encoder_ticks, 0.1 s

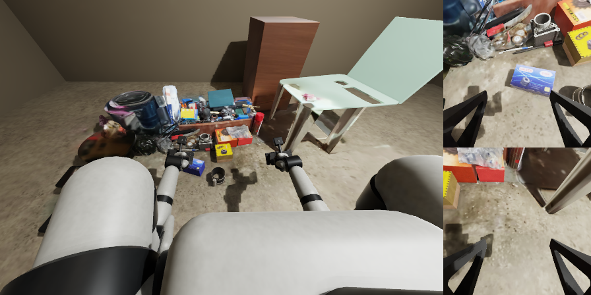R joints 7 13 -1 -98 -1 40 -1, 586 -262 250, 74 -10 -67, 4 -98 19, 89. L joints 6 15 0 -98 0 41 -1, 590 276 260, 74 11 -66, -4 -98 -20, 89. Torso joints 160. Base. Camera 63 62 875, 69 -2 -73, -2 -100 1
2125,2199,2038,935,2036,2505,2036,89,2115,2219,2044,929,2049,2510,2037,89,160,0,0,2048

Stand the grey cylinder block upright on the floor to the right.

2125,2199,2038,935,2036,2505,2035,89,2115,2219,2044,929,2049,2510,2037,89,160,10,-1,2048
